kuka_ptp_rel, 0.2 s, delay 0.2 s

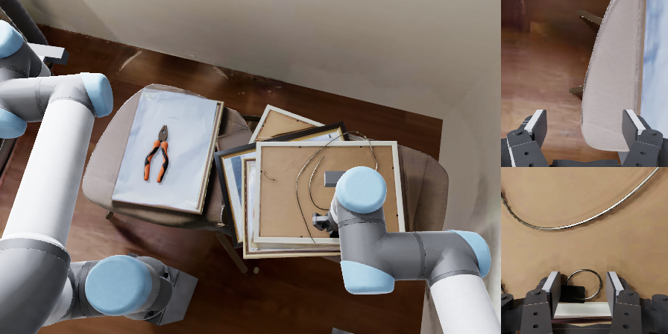R joints -160 -106 130 -111 -95 3, 269 -93 176, -2 -10 -99, 30 -95 9, 38. L joints -156 -97 120 -113 -90 14, 318 604 197, 0 0 -100, 18 -98 0, 62. Camera 56 46 1111, 29 10 -95, 33 -94 0

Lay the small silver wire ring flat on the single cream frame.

R: GRIP(0.0)
L: GRIP(62.3)
